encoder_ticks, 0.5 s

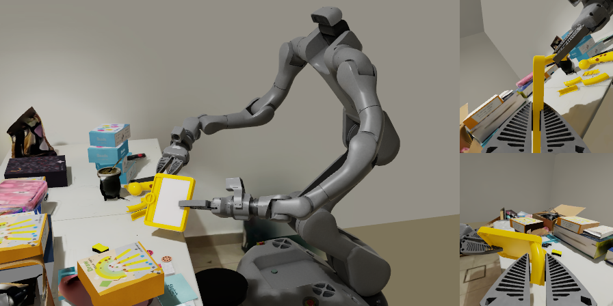R joints -36 -17 -14 -84 5 -11 45, 659 20 171, 56 79 -26, 82 -56 7, 30. L joints 43 47 36 -69 -9 -38 -5, 627 181 127, 80 -59 -10, -53 -63 -57, 14. Base. Camera 1014 1696 881, -32 -88 -34, -94 34 0
1634,1859,1887,1098,2110,1927,2562,30,2534,2588,2457,1262,1944,1613,1995,14,0,0,2048

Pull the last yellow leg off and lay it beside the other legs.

1532,1871,1903,946,2071,1743,2432,12,2567,2606,2445,1177,2009,1699,2089,0,0,0,2048
